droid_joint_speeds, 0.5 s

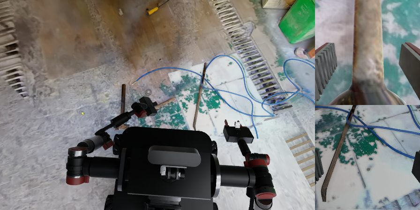R joints 66 -70 -71 -135 28 64 1, 308 -397 328, 77 1 -64, 0 -100 -2, 70. L joints -108 -93 143 -56 -21 40 16, 462 85 44, 27 -44 -86, -85 -52 0, 51. Camera 11 49 1519, 30 1 -95, 6 -100 1

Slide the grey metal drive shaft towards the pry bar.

[0.00, 0.00, 0.00, 0.00, 0.00, 0.00, 0.00, 0.00, -0.03, -0.05, -0.01, 0.16, -0.03, -0.09, 0.06, 0.28]
